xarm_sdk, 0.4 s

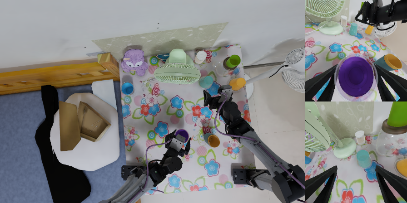R 452 -82 142, 80 29 -53, 19 -95 -25, 83. L 223 75 144, 73 -49 -48, -43 -87 23, 77. Camera 329 162 1057, 7 7 -99, 1 -100 -7
right.set_servo_cartesian([451.5, -81.9, 142.3, -155.0, -54.6, -9.8])
right.set_gripper_position(791)
left.set_servo_cartesian([222.6, 74.8, 143.6, 154.1, -57.7, -4.1])
left.set_gripper_position(726)

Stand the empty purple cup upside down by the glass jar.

right.set_servo_cartesian([407.9, -78.8, 172.8, -125.4, -42.5, -32.0])
right.set_gripper_position(794)
left.set_servo_cartesian([250.8, 54.7, 167.5, 120.9, -45.8, 24.7])
left.set_gripper_position(711)
